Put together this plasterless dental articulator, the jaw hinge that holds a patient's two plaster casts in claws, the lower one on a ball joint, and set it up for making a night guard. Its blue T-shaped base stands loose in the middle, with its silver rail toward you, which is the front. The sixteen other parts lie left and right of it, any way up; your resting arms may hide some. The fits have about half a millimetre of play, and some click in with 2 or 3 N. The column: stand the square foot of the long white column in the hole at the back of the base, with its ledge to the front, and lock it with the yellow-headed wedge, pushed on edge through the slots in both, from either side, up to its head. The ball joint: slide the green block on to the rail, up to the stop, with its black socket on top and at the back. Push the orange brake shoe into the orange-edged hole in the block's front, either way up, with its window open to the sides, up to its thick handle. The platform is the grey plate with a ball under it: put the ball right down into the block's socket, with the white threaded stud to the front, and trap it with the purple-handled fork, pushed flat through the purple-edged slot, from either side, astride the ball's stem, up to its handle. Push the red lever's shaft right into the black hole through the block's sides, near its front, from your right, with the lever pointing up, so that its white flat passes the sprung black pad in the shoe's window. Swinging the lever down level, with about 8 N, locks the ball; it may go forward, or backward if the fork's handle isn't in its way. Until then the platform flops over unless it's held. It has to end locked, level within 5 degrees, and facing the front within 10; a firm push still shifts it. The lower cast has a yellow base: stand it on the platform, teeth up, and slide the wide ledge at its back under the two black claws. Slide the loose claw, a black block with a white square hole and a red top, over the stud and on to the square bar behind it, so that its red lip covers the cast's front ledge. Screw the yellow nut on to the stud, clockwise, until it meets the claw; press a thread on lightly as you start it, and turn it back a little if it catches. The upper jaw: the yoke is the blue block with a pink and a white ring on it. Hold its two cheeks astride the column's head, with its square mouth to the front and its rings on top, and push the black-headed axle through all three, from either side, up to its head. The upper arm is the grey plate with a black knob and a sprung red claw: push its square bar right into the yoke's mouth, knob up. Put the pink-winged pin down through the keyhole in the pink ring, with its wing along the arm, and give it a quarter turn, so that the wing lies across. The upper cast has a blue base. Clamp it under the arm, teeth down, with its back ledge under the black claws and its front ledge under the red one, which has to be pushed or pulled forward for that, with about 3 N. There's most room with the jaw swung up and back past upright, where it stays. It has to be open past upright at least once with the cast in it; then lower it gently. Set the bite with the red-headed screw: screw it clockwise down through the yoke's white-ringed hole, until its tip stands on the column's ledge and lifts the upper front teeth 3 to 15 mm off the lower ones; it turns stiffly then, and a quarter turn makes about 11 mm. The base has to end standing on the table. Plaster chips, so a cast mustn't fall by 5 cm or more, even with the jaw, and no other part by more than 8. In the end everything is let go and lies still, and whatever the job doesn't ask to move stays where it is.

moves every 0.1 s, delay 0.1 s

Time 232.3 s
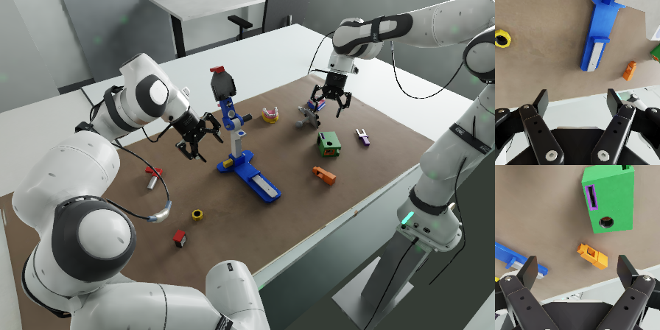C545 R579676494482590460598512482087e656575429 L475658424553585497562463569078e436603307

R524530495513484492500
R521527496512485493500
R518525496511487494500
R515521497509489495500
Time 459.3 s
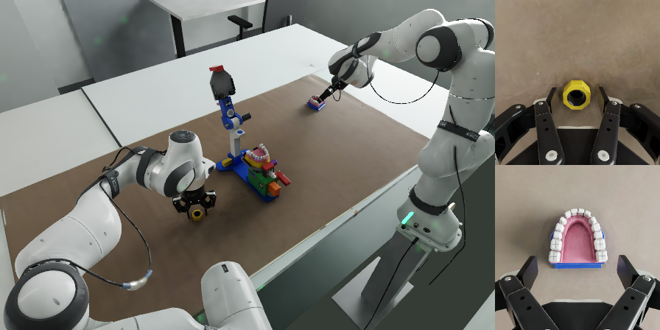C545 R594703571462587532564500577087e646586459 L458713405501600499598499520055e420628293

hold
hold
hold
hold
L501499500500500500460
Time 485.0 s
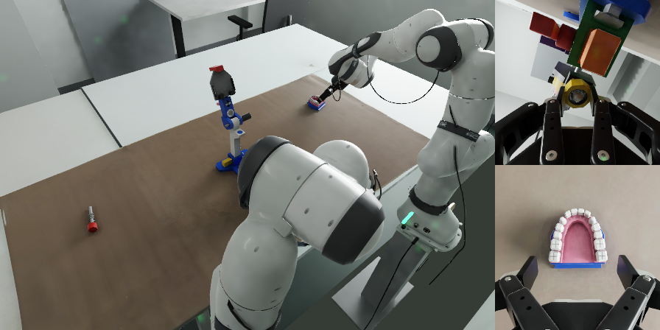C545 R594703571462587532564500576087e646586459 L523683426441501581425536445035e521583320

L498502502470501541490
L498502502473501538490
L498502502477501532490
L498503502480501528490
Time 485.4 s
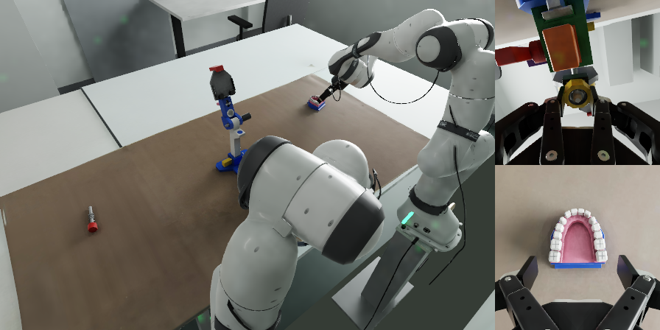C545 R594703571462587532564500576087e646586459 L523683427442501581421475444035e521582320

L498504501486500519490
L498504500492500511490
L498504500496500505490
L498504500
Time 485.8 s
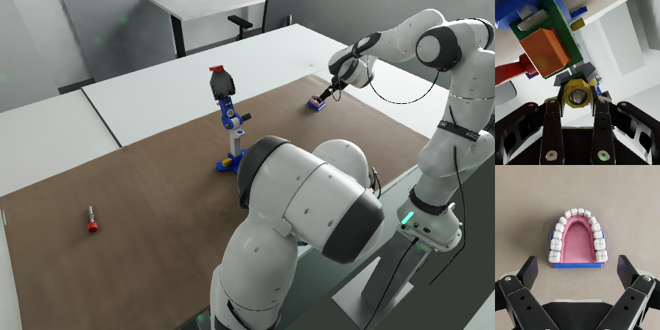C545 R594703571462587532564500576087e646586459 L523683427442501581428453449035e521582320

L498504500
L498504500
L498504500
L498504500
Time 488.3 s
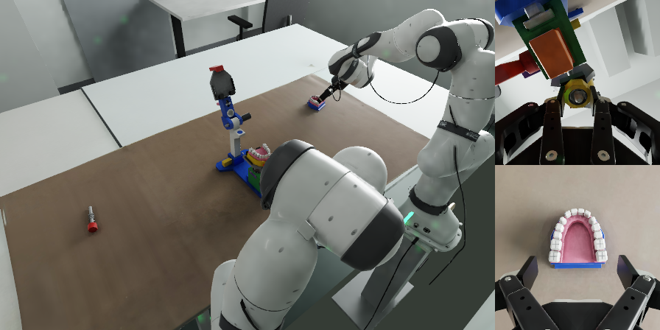C545 R594703571462587532564500576087e646586459 L523683427435497576431460440035e529586320

hold
hold
hold
hold
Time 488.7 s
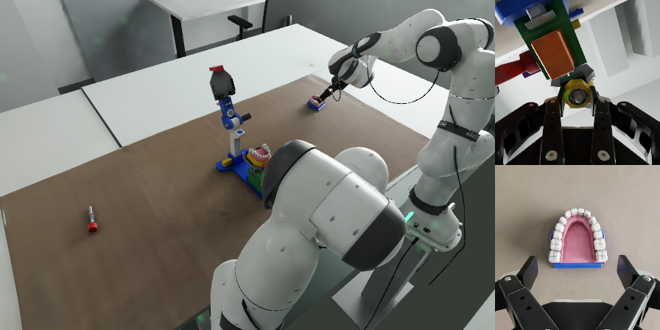C545 R594703571462587532564500576087e646586459 L523684427435496576431461439035e530586320

hold
L500500499500498500490
L500500500500497499490
L500500500500496499490
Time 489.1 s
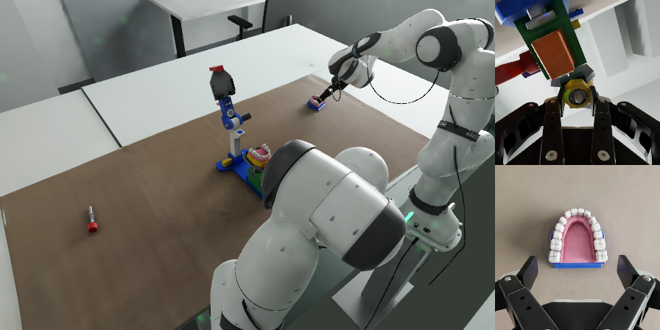C545 R594703571462587532564500576087e646586459 L523684427434496575431461438035e530586320

L500499500500495499490
L499499501500495499490
L499499501500494499490
L498498501500496500490
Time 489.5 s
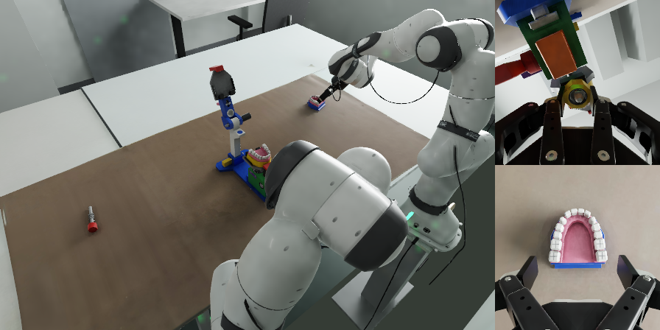C545 R594703571462587532564500576087e646586459 L523684427431497573433463436035e531587320

L498498501500497501490
L498498501
L498498501
L498497501
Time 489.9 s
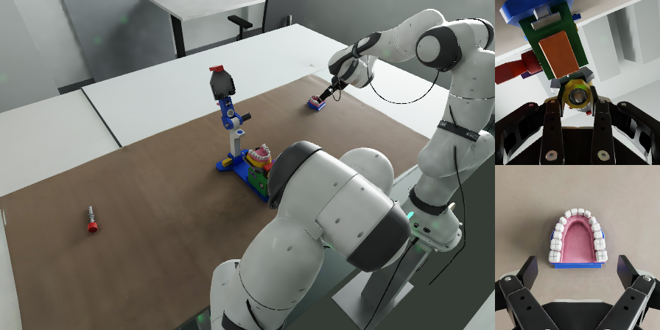C545 R594703571462587532564500576087e646586459 L523684427430498571434464434035e532587320

L497497501
L497497501
L497497501
L497497501
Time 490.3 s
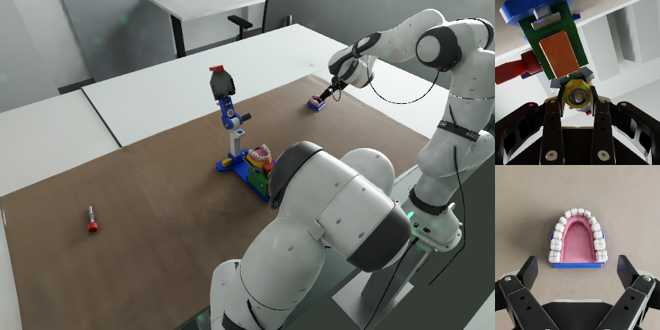C545 R594703571462587532564500576087e646586459 L523684427430498571434464434035e532588320

L498498501
L498498501
L498498501
L498498501
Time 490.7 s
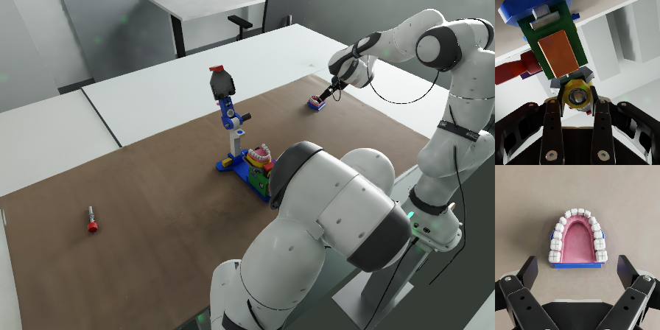C545 R594703571462587532564500576087e646586459 L523684427429497571435463434035e533588320

L498498501
L497499500
L497499499500498499490
L497500499
L497501498
L497501498
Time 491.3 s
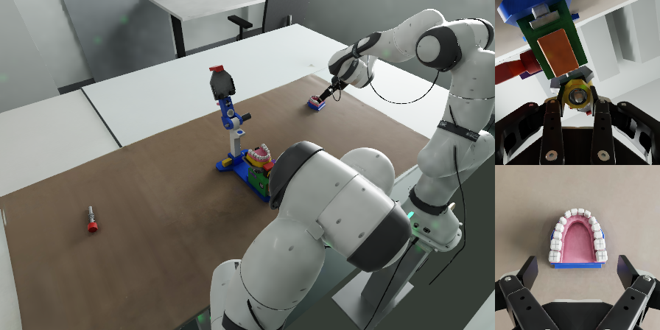C545 R594703571462587532564500576087e646586459 L523684427429498570435463433035e533588320

L497501498
L497501498
L497501498
L497501498
L497501498
L497501498
L497501498
L497501498
L497501498
L497501498
L497501498
L497501498
R498505502 L499501499
R495509504 L500500500
R493514505 L500500500500500500514
R492518507 L500500500500500500511
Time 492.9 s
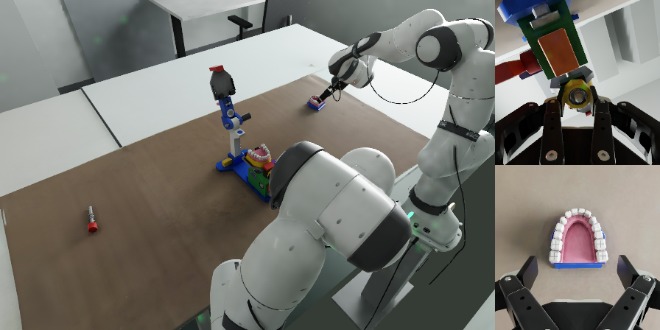C545 R594704571462587532564500577087e646586459 L523684427428498570436463433035e533588320

R491520510 L500500500500500500511
R490520514 L502500501500501500506
R491519515 L507498503500503500500
R491517515 L509498503500504500500
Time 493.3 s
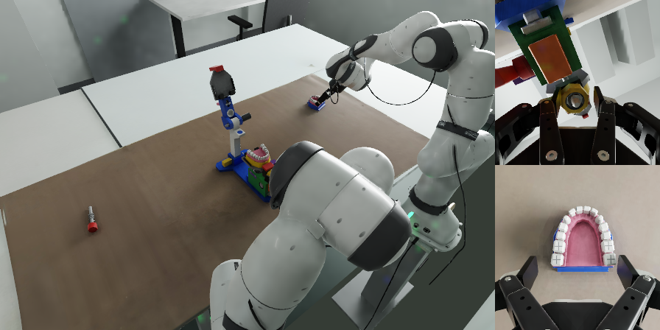C545 R592708571462587531564500577087e645587461 L521684426426498567438463431046e533588321

R492516514 L509498503500504500500
R492514513 L509498503500504500500
R494511512 L515498497500504500500
R495508510 L520498492501504500500
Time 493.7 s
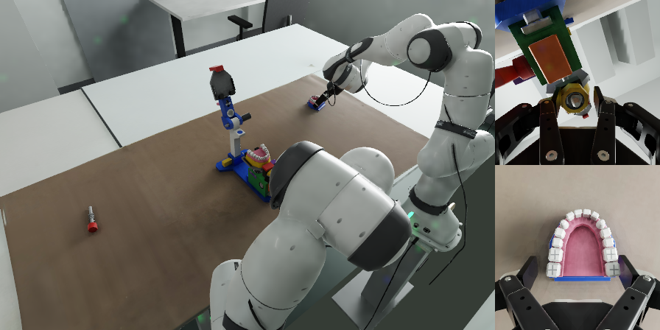C545 R591712573462587531564501577087e643590464 L521684426426498568438463431046e533588321

R497505509 L522498489501503500500
R497504508 L520498486
R497503508 L516498486
R497503507 L512498487
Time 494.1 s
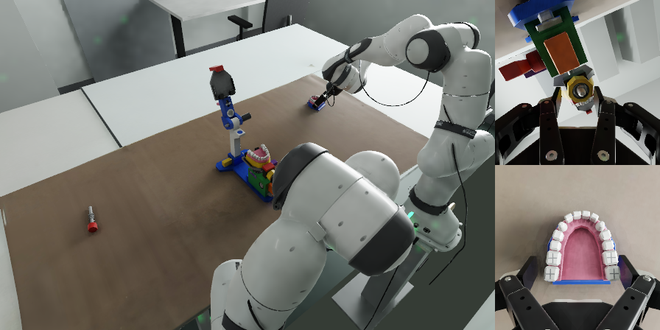C545 R590712573462587531564500577087e643590466 L527684424429498570436462433046e534588319

R498504506 L510498489
R498504505 L509498490
R499503503 L509498490
L510497490
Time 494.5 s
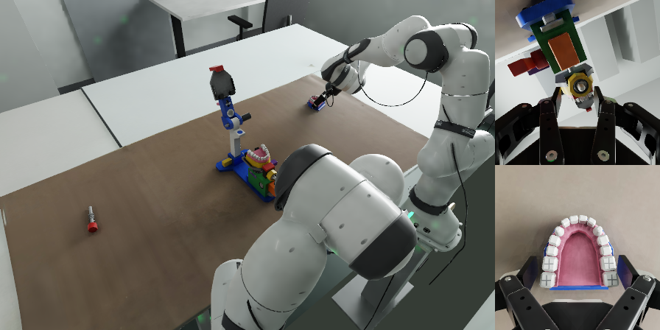C545 R590713575462587532564500577087e642591466 L529684422429498570435463434046e534588318

L508497491
R500498499 L506497494
R501498499 L504497495
R501498498 L503497496
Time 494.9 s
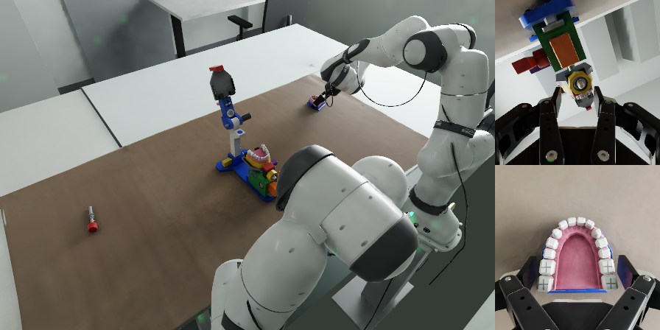C545 R589714575462587532564500576087e642592467 L530684420429498570435463434046e534588318

R501498498 L503497496
R501498498 L503498496
R500498498 L504498497
R500498498 L503498499
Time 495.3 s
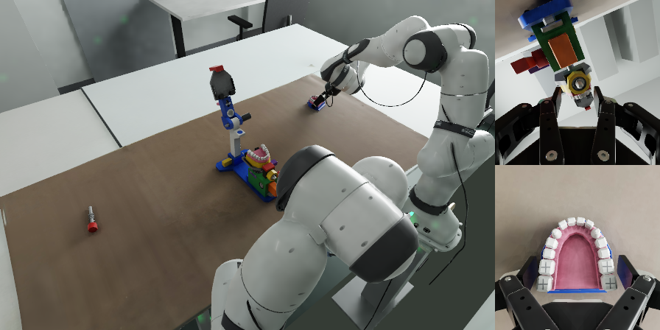C545 R590714576462587533564499576087e642592467 L531684419429498570436463433046e535588317

R500498498 L502498500
R501498498
R501498498
R501499498
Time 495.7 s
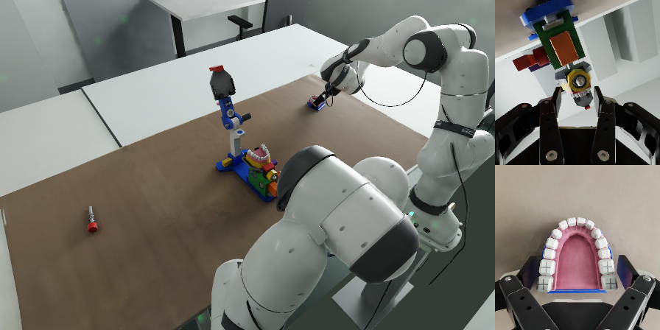C545 R589713576462587533564499576087e642592467 L531684419428497570436463433046e535588317

R501499498
R501500498
R501501498
R501501498
R501501498
R501500498
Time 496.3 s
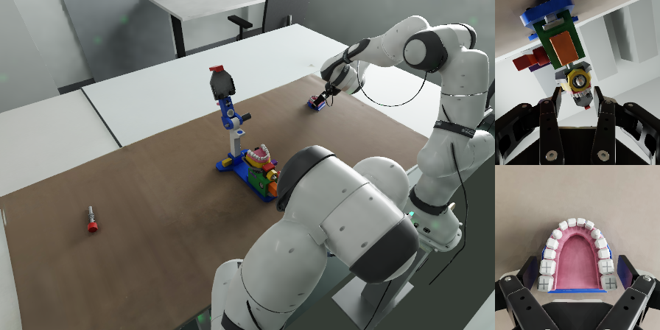C545 R589713575462587533564499576087e642592467 L531684419428497570436463433046e535588317

hold
hold
hold
hold
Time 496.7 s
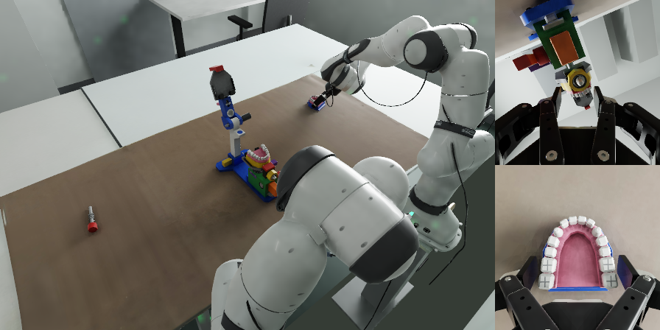C545 R590713575462587533564499576087e642591467 L531684419428498570436463433046e534588317

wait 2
R500501500500500500460 L497501501504502494500
R500501500500500500460 L495501502509504489500
R500501500500500500460 L494501504514506483500
R499500500500500500460 L493502505516508481500
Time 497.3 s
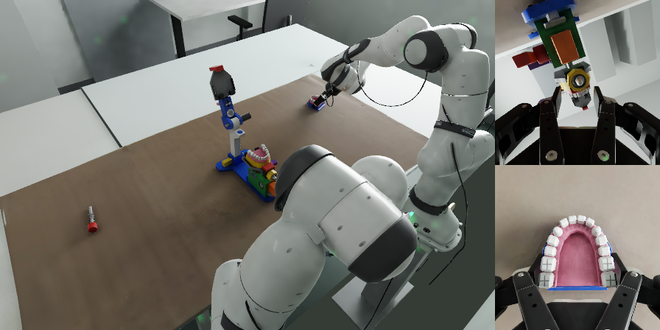C545 R590713575462587533564499576073e642591467 L531683419428498570434469431046e533587317

R499500500500500500460 L493503506517510480500
R499500500500500500460 L493504506517511479500
R499500500 L493504506516511479500
R499500500 L494504505516511479500
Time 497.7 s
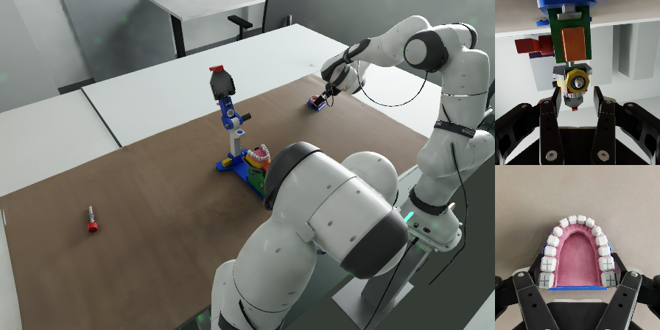C545 R590713575462587533564499576073e642591467 L528683420432499573427494432046e529585318

R499500500 L494504505516510479500
R499500500 L495504505517510478500
R499500500 L495505505517511478500
R499500500 L496505506517511479500
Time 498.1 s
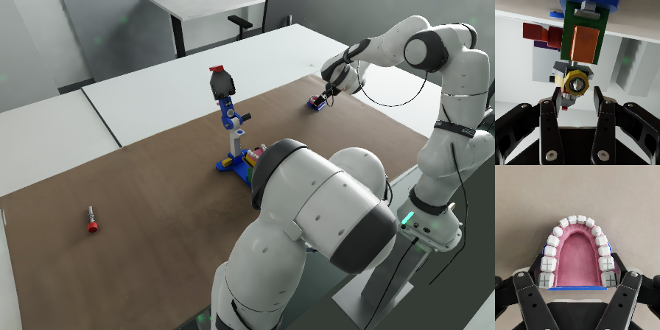C545 R590713575462587533564499576073e642591467 L526683421437499578424520438046e525584318

R499500500 L497505505511509485500
R499500500 L498505505506507490500
R499500500 L499505506503505494500
R499500500 L499504508502505496500
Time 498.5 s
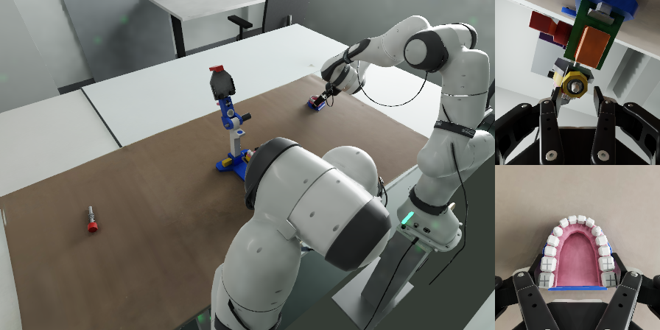C545 R590713575462587533564499576073e642591467 L524683421440498580424535445046e523583318

R499500500 L498504510501505497500
R499500500 L498504511501505497500
L497505511501504497500
R500500501 L498505511501504497500
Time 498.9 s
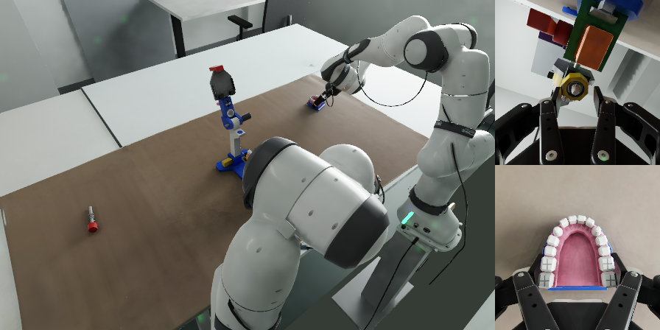C545 R590713575462587533564499576073e642591467 L523683423441498581424536445046e522583319

R500500501 L500504510501504497500
L502504508502504497500
L504503507502505497500
L505503506502505497500
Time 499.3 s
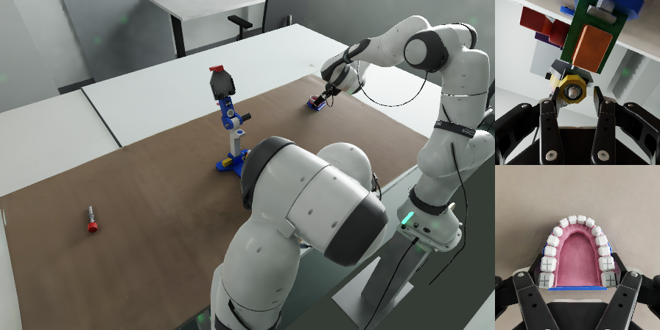C545 R590713575462587533564499577073e642591467 L521683424441499580425536445046e522583319

L505503506502504497500
L504504506501504497500
L503503505501503498500
L501503503
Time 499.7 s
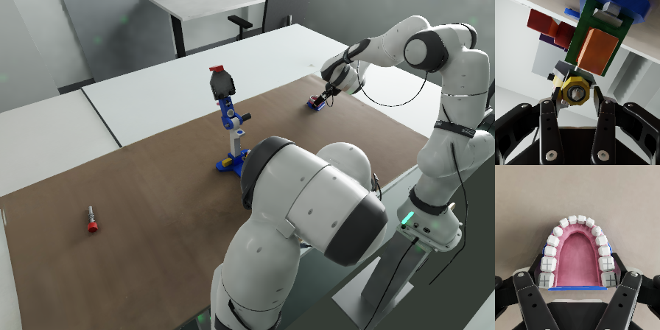C545 R590713575462587533564499577073e642591467 L522683425442499582424538447046e522583319

L500502501
hold
hold
hold
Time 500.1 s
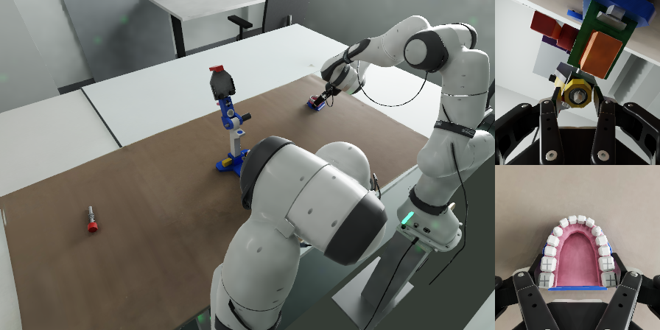C545 R590713575462587533564499577073e642591467 L522684426443499582424539448046e522583320

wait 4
L501500500500500501460
L501500500500500501460
L501500500500500501460
L500500500500500501466
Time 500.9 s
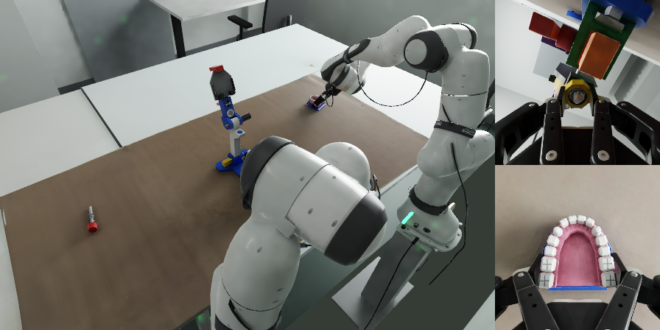C545 R590713575462587533564499577073e642591467 L522684426444499583424539448034e522583320

L500500500500500500466
L500500500500500500466
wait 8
L500500500497500505490
L500500500493500510490
L500500500490500515490
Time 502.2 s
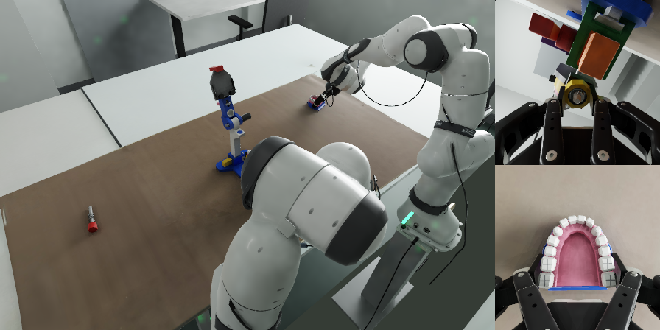C545 R590713575462587533564500576073e642591467 L522684426444499583423537448034e522583320

L500500501489500517490
L500500501488500518490
L500500501488500518490
L500500501491500514490
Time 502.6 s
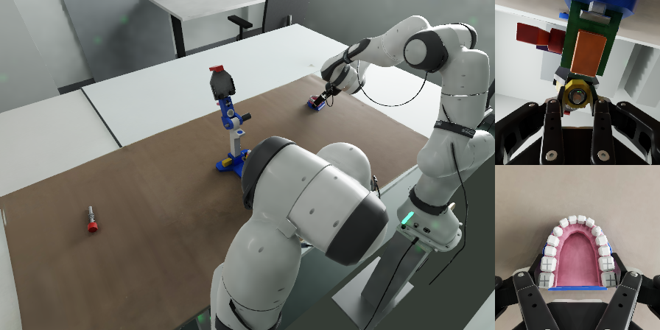C545 R590713575462587533564500576073e642591467 L522684426444499583419520445034e522583320

L500500501494500509490
L500500501496500505490
L500500501497500503490
L500500501498500503490
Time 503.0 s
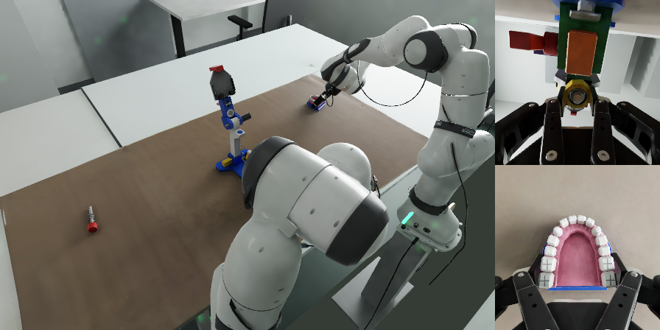C545 R590713575462587533564500576073e642591467 L522684426444498583418511445034e522583320

L500500501498500502490
hold
hold
hold
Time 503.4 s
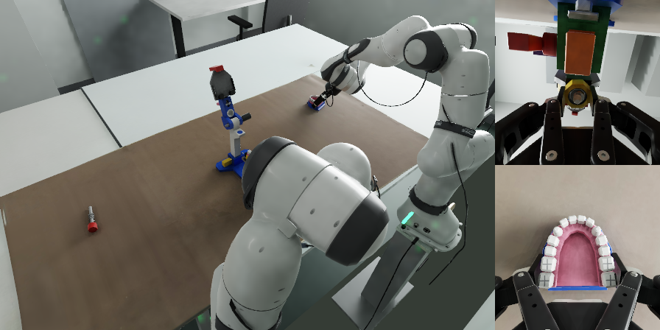C545 R590713575462587533564500577073e642591467 L522684426444498583417509444034e522583320

hold
hold
L500500501496500505490
L500500501492500511490
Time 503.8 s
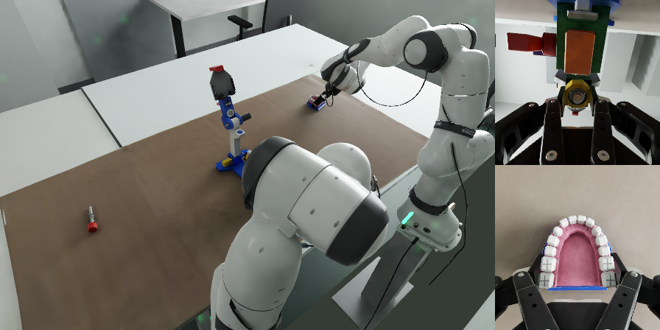C545 R590713575462587533564500577073e642591467 L522684426444498583417508444034e522583319

L499500501490500515490
L499500501489500516490
L499500501488500516490
L499500501488500517490
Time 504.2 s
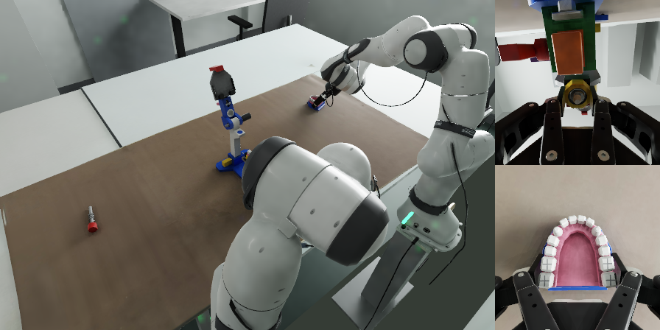C545 R590713575462587533564500577073e642591467 L522684426444498583418489444034e522583319

L499500501488500517490
L500500501488500517490
L500500501492500511490
L500500501496500506490
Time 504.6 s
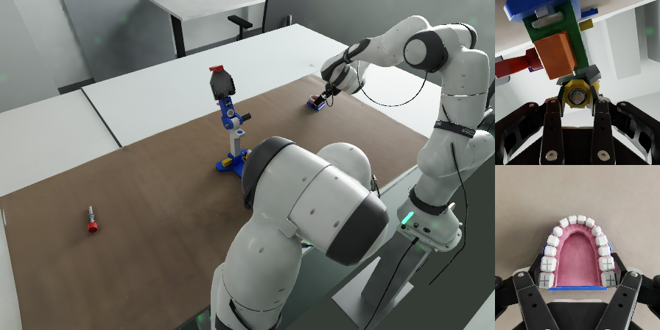C545 R590713575462587533564500577073e642591467 L522684426445498583421468447034e522583319

L500500501498500502490
hold
hold
hold
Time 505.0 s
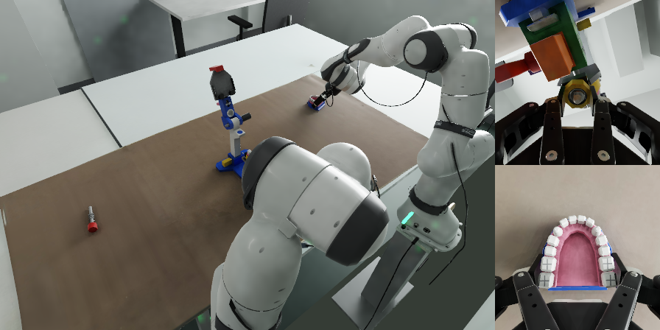C545 R590713575462587533564500577073e642591467 L523684426445498583423464448034e522583319

L499500501495499507490
L499500501491499513490
L499500501488499518490
L499500501486499520490
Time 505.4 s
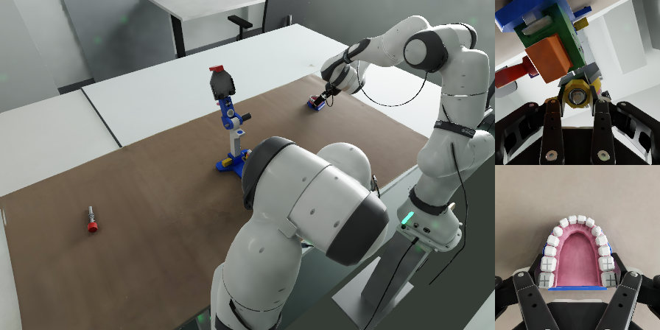C545 R590713575462587533564500576073e642591467 L523684427445498583426455450034e522583319

L499500501490499514490
L499500501495499508490
L499500501498499503490
L499500501
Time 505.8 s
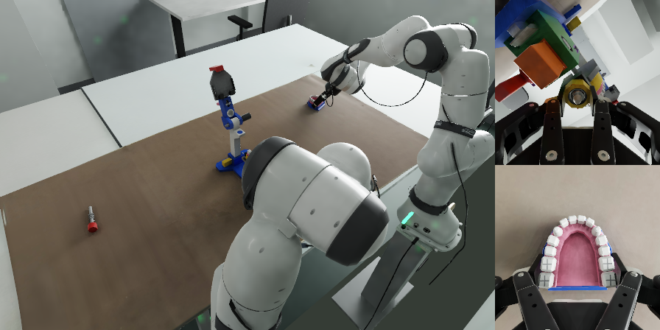C545 R590713575462587533564500576073e642591467 L523684427445498583434440455034e522583319

L499500501
L499500501
L499500500500499500514
L500501500500499500510
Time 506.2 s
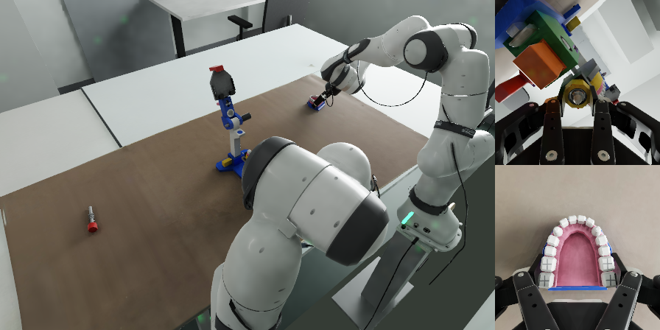C545 R590713575462587533564499576073e642591467 L523684427445498583434439455034e522583319

L500501500500499500510
L500500500500499500505
hold
L502500498
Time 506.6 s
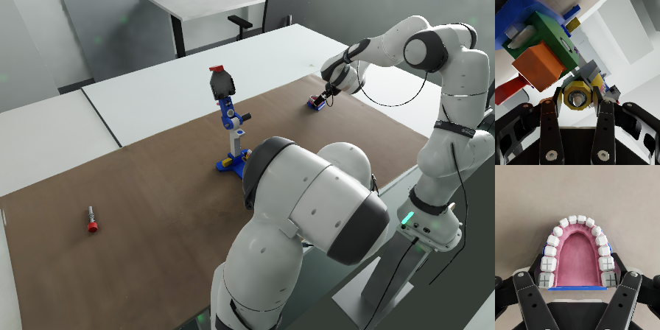C545 R590713575462587533564499576073e642591467 L522684427445499583434439455044e523583320

L501500498
L501500497
L501500497
L501500498
L501499498
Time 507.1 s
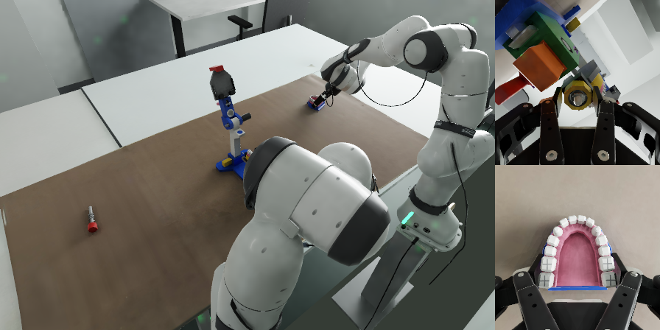C545 R590713575462587533564499576073e642591467 L522685427444499583434439455044e523583320

hold
hold
hold
L499498500
hold
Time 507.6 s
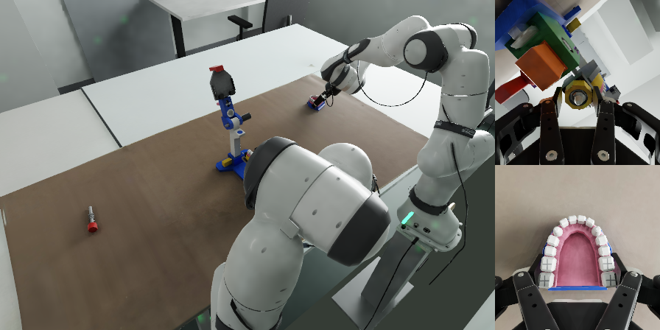C545 R590713575462587533564499576073e642591467 L523685427444499583434439455044e523583319

L502499497
L504499493
L506500491500501500500
L508500489
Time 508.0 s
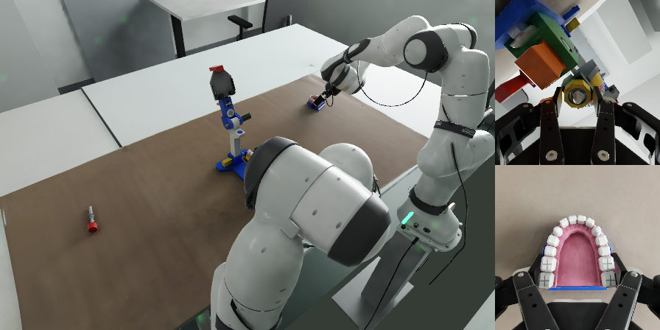C545 R590713575462587533564499576073e642591467 L523684426444498583435439455044e523583319

L514500478
L519500467
L516500472
L517492480499502492500
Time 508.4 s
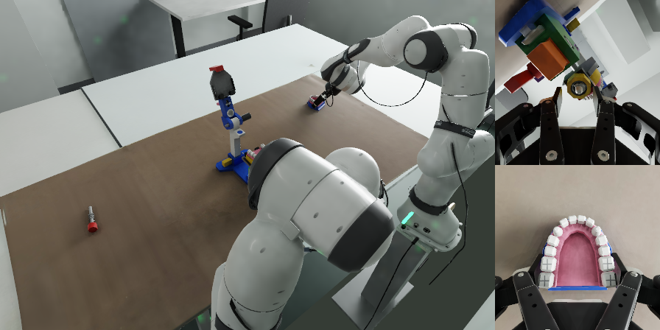C545 R590713575462587533564499576073e642591467 L528685421444498583435439454044e524583318

L515485489498501483500
L512478493498499475500
L511474494497498470500
L508475494497497467500
